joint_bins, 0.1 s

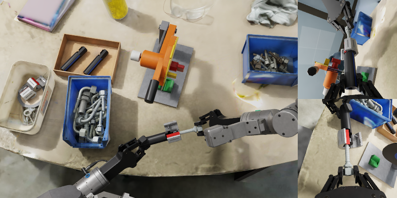R joints 47 70 -59 -112 18 2 54, 362 -129 189, 12 68 -72, 89 25 39, 22. L joints -32 61 95 -116 23 5 38, 329 21 160, 63 -78 0, -31 -26 -91, 25. Camera 118 9 1100, 34 0 -94, 0 -100 0

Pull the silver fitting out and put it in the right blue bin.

128 129 128 129 129 126 129 0 128 128 128 128 128 128 128 0
